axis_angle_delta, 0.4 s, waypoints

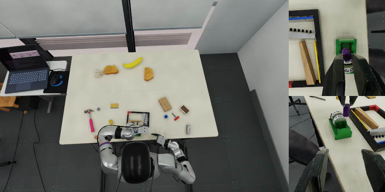R 138 -87 57, 40 85 -34, 91 -42 0, 45. L 184 -2 85, -4 -23 -97, -99 16 0, 12. Camera 68 -35 1104, 35 -2 -94, -7 -100 0

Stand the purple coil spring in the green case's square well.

right position: -0.1 0.0 0.0; rotation: 0.30 0.37 0.88 0.1
left position: 0.2 0.1 -0.2; rotation: 0.56 -0.27 0.78 1.0; gripper: 0.0
